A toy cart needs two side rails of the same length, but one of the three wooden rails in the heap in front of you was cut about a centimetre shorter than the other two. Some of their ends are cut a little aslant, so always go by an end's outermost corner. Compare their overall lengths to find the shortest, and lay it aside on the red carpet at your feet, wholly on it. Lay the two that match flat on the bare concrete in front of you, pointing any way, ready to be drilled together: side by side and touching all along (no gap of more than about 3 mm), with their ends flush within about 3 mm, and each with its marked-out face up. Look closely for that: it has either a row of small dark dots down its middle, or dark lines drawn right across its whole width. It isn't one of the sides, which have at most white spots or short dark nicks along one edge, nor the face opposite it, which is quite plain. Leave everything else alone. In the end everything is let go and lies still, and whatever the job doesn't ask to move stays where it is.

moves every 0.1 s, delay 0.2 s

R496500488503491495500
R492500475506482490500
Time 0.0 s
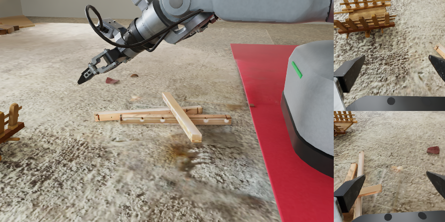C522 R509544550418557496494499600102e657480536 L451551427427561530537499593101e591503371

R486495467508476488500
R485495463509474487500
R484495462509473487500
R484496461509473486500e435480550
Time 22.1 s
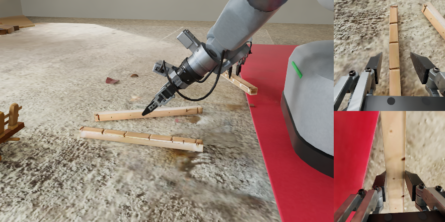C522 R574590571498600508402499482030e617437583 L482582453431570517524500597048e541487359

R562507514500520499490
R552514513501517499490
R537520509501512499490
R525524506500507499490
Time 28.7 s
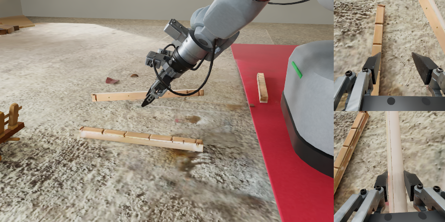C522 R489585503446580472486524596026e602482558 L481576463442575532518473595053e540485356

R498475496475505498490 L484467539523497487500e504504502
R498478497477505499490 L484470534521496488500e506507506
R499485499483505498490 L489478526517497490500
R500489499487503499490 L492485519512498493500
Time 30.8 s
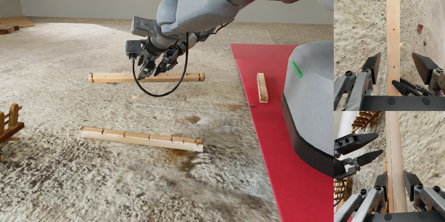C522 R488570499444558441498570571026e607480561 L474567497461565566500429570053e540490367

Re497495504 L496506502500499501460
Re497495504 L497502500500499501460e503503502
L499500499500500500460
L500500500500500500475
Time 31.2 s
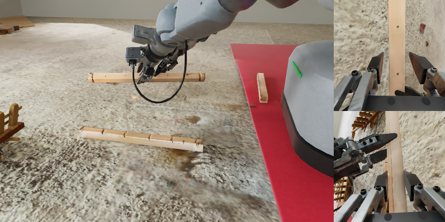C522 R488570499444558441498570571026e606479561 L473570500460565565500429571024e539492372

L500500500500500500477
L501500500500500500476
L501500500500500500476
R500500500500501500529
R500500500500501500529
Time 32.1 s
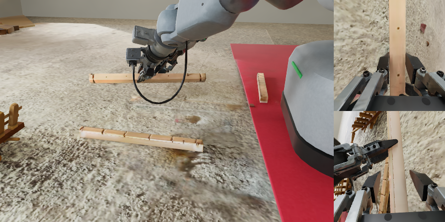C522 R488570499444558441498570571052e606479562 L474571500461565565500429571024e540492372

hold
hold
R500483511501499499500 L499508485490503500490
R500466523502498498500 L499516471480506500490
R498449518506496496500 L497518462475508502490
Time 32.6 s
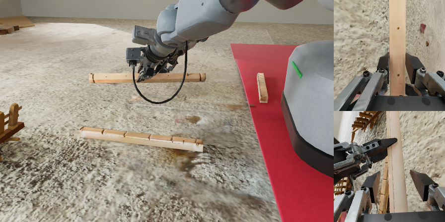C522 R489569500445559441499570571053e607476564 L474573497462569562500433574024e538491372

R498442503510494494500 L498519460473510502490
R500438480512491493500 L499523458471510503490
R501440470513490492500e469468518 L496524457471509504490e490497515
R501450469510491494500e460462519 L499530464475508503490e496503519
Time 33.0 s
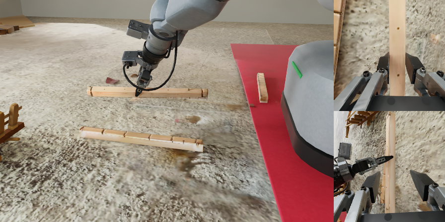C522 R490552506454570446501562579053e606467570 L473580482466585539511462592024e533488373

R502464479510492495500 L500536469479506503490
R503484490506495497500 L500540477486504502490
R499492495 L501539485491503501490
Re492484505 L500530491495501501490
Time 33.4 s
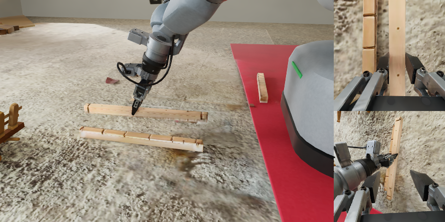C522 R490534496467581452497550587053e594455576 L473594468464592512522496597024e530488381

Re491481506 L501523495
R499500502 L501512498
L501505498
hold
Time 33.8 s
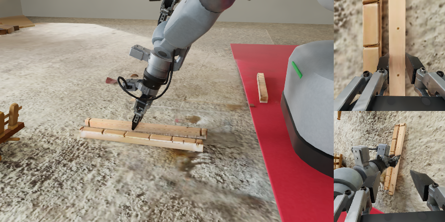C522 R491535496467582453497549587053e592452577 L473603466463593509523500597024e531489385

hold
hold
hold
hold
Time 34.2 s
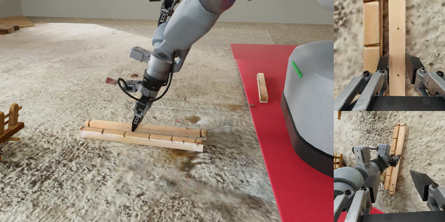C522 R491535495467582452497549587053e591451577 L473603466463593509523500597024e531489386

hold
hold
hold
L498502500500501500490
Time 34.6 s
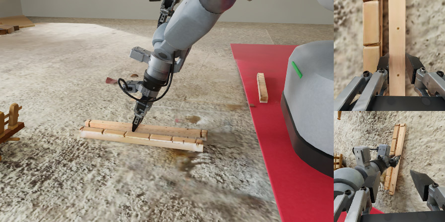C522 R491535495467582452497549587053e591451577 L473603466463593509523500597024e531490386

L496504500500502500490
L496503500
L496502500
L497502501
L498501500
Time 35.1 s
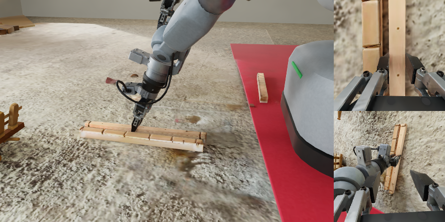C522 R491535495467582452497550587053e591451578 L472605466463593509525500597024e531489386

hold
hold
hold
hold
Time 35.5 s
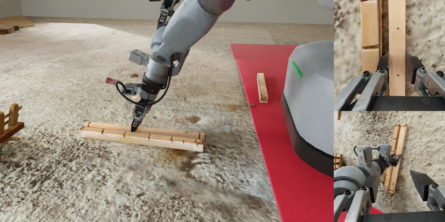C522 R491535495467582452497550587053e591451578 L472605466463593509525500597024e531489387

L498500500
hold
hold
hold
hold
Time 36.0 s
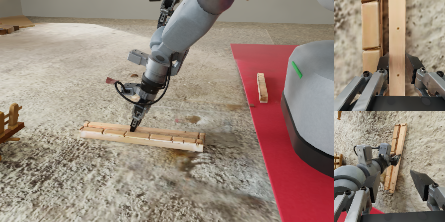C522 R491535495467582452497550587053e591451578 L471605466463593509525500597024e531489387

L500500501500500500514
L500500501500500500508
L500500500500500500506
hold
hold
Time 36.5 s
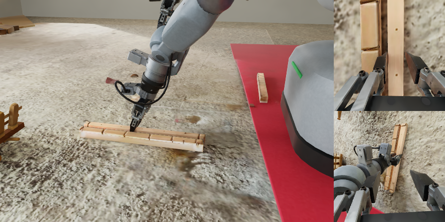C522 R491535495467582452497550587053e591451578 L471605466463593509525500597032e531489387

hold
L500493499
L500486499
L500480501500500498500
L500478503500500497500
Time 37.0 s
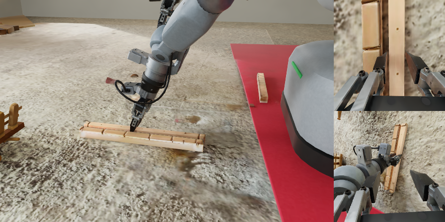C522 R491535495467582452497550587053e591451578 L471603465463593509525501597032e530489386

L504483495499500494540
L512490487498500491540
L512495484498500491540
L511498487498500491527
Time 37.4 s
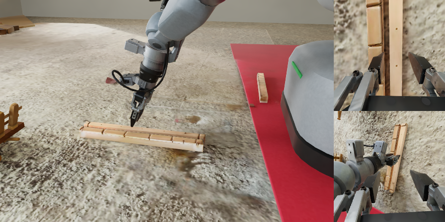C522 R491535495467582452497550587053e591451578 L474598463472596507525500597061e529487383

L507501491499500494516
L502504494499500497507e491492500
L501512496e491494505
L498518498
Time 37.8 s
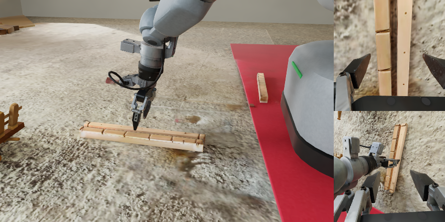C522 R491535495467582452497550587053e591451578 L479598460482598506525499597088e527486381

L499519498
L500518498
L500512498500499500492
L501507499500499500492
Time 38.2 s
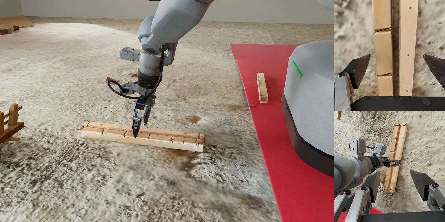C522 R491535495467582452497550587053e591451578 L478603459482598506526499597088e526485383

L501501499500500500477e493494501
L502499501500500500481e492493500
L499497500499500501472
L500497500500500500481
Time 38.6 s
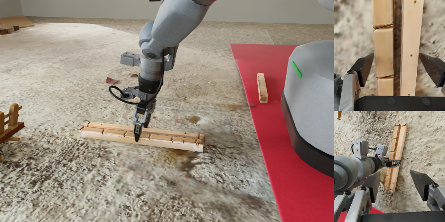C522 R491535495467582452497550587053e591451578 L478606459482598505525499597071e526485385

L501498500500500500484
L500499500500500500492
L500499501500500500492
L500499501500500500492
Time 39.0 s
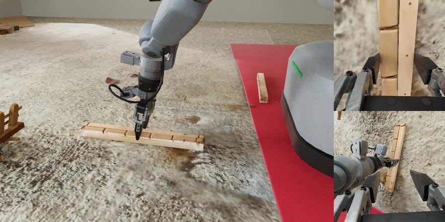C522 R491535495467582452497550587053e591451578 L478605459482598505525500597052e524484384

hold
L500499501500500500518
L500499501500500500518
L500500501500500500514
L500501500500500500505
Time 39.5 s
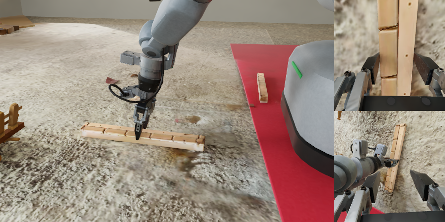C522 R491535495467582452497550587053e591451578 L478605459482598505525500597060e524484384

hold
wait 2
L500491500
L500481500
L499471501
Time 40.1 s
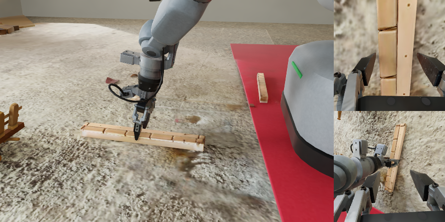C522 R491535495467582452497550587053e591451578 L478604459482598504525500597070e524483383

L499468502
L500472504e490487488
L500476504e490488491
L499486501
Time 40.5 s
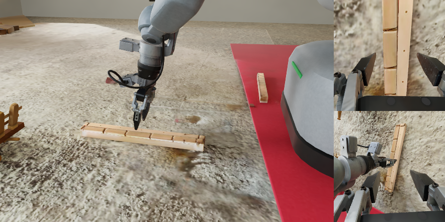C522 R491535495467582452497550587053e591451578 L478595458482598504525500597070e523481379

L499495500
hold
hold
hold
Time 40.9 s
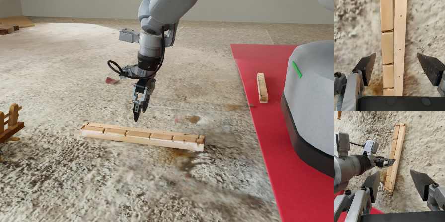C522 R491535495467582452497550587053e591451578 L478590459482598505525500597070e521478377

L520501492500500500460
L540503485500500500460
L560506482500501499460
L567505484500501498460
L569504483501501498471
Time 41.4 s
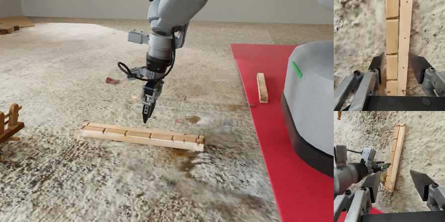C522 R491535495467582452497550587053e591451578 L490591453481598504524501597029e525480370

L570504483501501499486e532512471
L567505482e533512475
L565506485
L548511488500501498500
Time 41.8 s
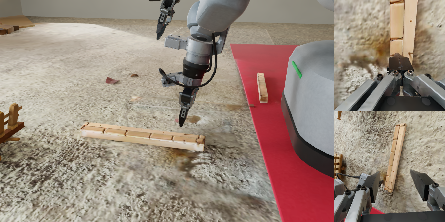C522 R491535495467582452497550587053e591451578 L516593446482598504525500597000e534483360

L538517490
L519520495
L510523497e512509503
L502520499e510509504
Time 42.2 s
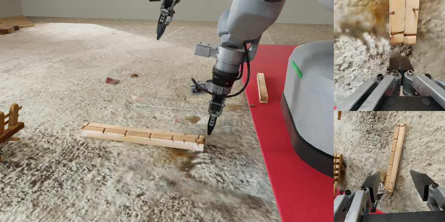C522 R491535495467582452497550587053e591451578 L530599442483598505526500597000e542486356

L502516499
L501508500
L501503500
hold
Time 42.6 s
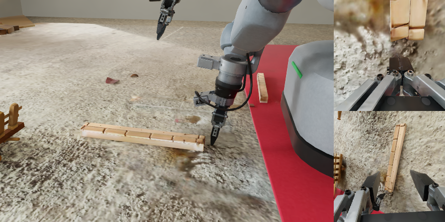C522 R491535495467582452497550587053e591451578 L531605441483598504525500597000e544488357

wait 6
L497500501
L494500502
L492499502
L491499502
L493499502
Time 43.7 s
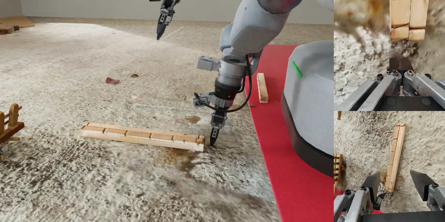C522 R491535495467582452497550587053e591451578 L530605442483598504526500597000e544488358

L494499502
L493499502
L493499502
L493499501
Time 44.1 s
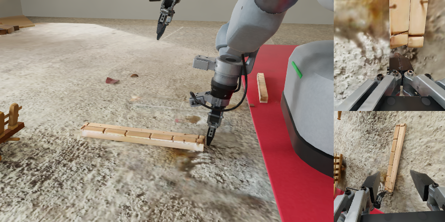C522 R491535495467582452497550587053e591451578 L528605442483598504526500597000e543488358

L496499501
L498499500
hold
hold
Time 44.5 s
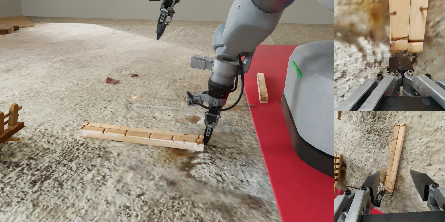C522 R491535495467582452497550587053e591451578 L526605442483598504526500597000e543488359

L498499500
L498499500
L498500500
L498500500
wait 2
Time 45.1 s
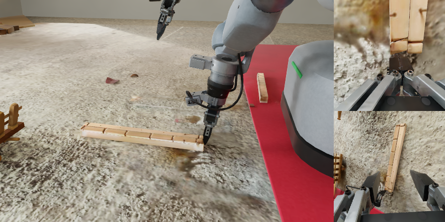C522 R491535495467582452497550587053e591451578 L526604443483599504526500597000e542488359

hold
hold
L498499501
L497499501
L497499501
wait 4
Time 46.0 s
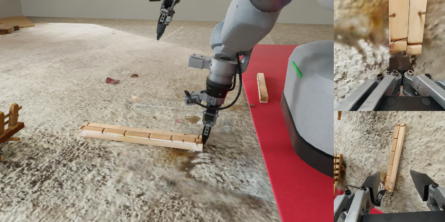C522 R491535495467582452497550587053e591451578 L525604443483598505526500597000e542487358

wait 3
L505500498
L510499497
L512490496
L514481497
L510468500501500499540
L507460502501500499540
L502460502501500500532
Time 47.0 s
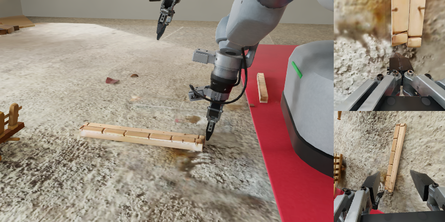C522 R491535495467582452497550587053e591451578 L528599441483598504525501597003e542486356

L503464504501501500513e502494490
L503480502e504498494
L504493502
L505501498
